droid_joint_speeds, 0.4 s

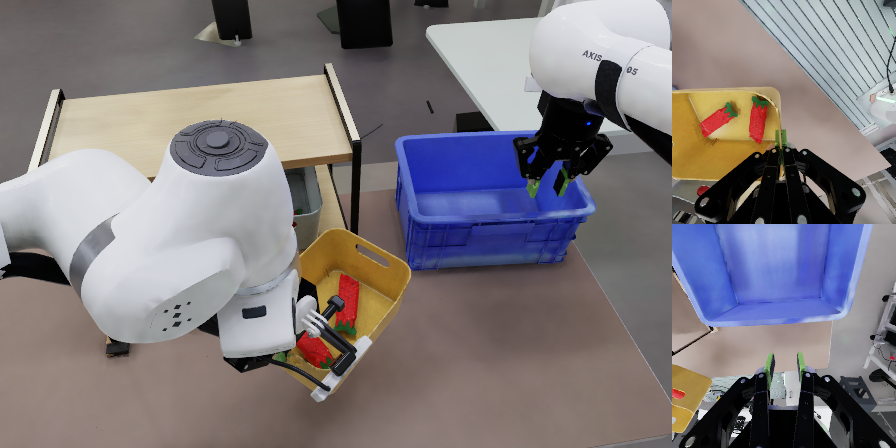R joints 4 -15 -6 -118 -1 102 5, 474 -425 248, -1 0 -100, -10 -100 0, 39. L joints -62 -18 6 -127 4 115 77, 274 4 222, 7 -6 -100, -69 71 -9, 3. Camera -69 -11 806, 68 -11 -73, -16 -99 0

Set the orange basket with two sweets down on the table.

[0.00, 0.00, 0.00, 0.00, 0.00, 0.00, 0.00, 0.56, -0.07, 0.43, 0.03, 0.30, -0.08, 0.12, 0.49, 1.00]
